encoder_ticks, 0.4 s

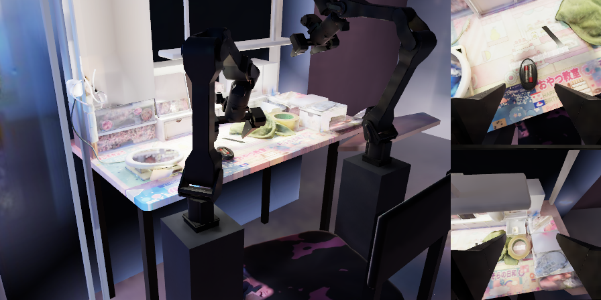R joints -1 70 73 -43 0 0, 356 -313 277, 76 -1 -65, -1 -100 1, 86. L joints -52 93 61 -38 -17 -36, 253 63 78, 43 -8 -90, -23 -97 -2, 86. Camera -685 696 508, 77 -51 -39, -55 -83 0
2042,2848,2880,1554,2049,2046,86,1455,3104,2736,1617,1858,1640,86

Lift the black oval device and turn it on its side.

2042,2848,2880,1554,2049,2046,86,1485,3178,2742,1690,1864,1656,86
